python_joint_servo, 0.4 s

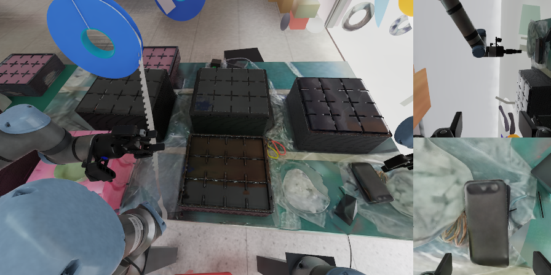R joints -112 -90 -117 -63 90 148, 365 -623 152, 0 0 -100, -16 99 0, 87. L joints -42 -78 -124 -164 40 274, 312 174 360, 14 -99 6, 1 -6 -100, 65. Camera 76 -1 764, 53 9 -84, 8 -100 -5
right.servo_j([-1.963, -1.570, -2.039, -1.104, 1.572, 2.589])
right.gripper.move(0.087)
left.servo_j([-0.729, -1.355, -2.162, -2.855, 0.703, 4.774])
left.gripper.move(0.065)

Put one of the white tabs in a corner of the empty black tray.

right.servo_j([-1.965, -1.536, -1.993, -1.182, 1.572, 2.587])
right.gripper.move(0.088)
left.gripper.move(0.066)
